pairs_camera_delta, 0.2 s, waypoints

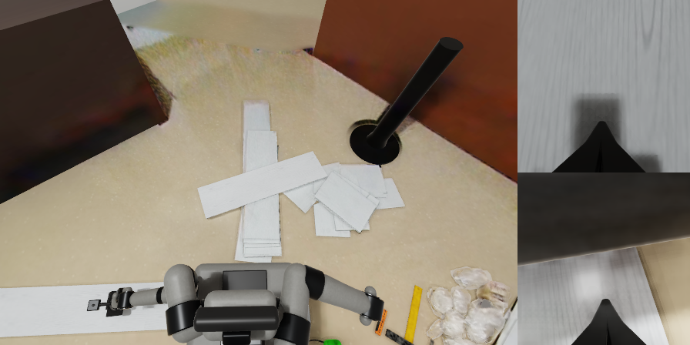R 215 579 1159, -78 18 60, 17 -86 48, 0. L -712 635 1102, -66 39 63, -9 -88 46, 0. Camera 1331, 2 -49 -87

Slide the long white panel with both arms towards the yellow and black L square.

R: position x=-3 y=+6 z=+3 rotation rx=-0.1 ry=-0.9 rz=-0.2 | L: position x=-12 y=+8 z=-1 rotation rx=-1.7 ry=-1.1 rz=+1.2
